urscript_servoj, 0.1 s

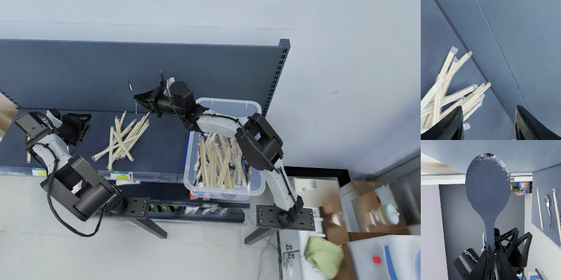R joints 54 126 95 29 -24 90, 330 249 252, 22 97 -3, -2 -3 -100, 7. L joints 53 65 43 -31 48 -26, 264 449 180, 84 -13 -53, 45 -40 80, 42. Camera -176 -38 884, 49 3 -87, 7 -100 1
servoj([0.9360, 2.2070, 1.6601, 0.5138, -0.4142, 1.5724]) # right
rq_move(237) # right
servoj([0.9166, 1.1351, 0.7524, -0.5391, 0.8426, -0.4599]) # left
rq_move(146) # left

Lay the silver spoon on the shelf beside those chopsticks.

rq_move(255) # right
servoj([0.8626, 0.9885, 0.6402, -0.3974, 0.9957, -0.6945]) # left
